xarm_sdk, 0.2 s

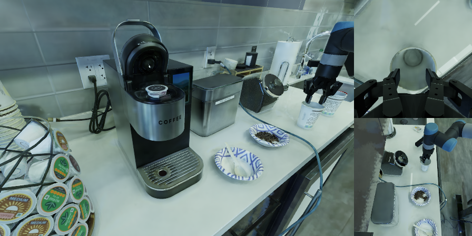R 592 -255 137, 0 0 -100, -67 -74 0, 44. Camera 332 640 435, 73 -47 -49, -54 -84 1
arm.set_servo_cartesian([592.3, -254.6, 137.4, 180.0, 0.4, -41.9])
arm.set_gripper_position(442)

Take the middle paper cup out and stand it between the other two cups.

arm.set_servo_cartesian([592.1, -254.5, 170.1, 180.0, 0.0, -41.9])
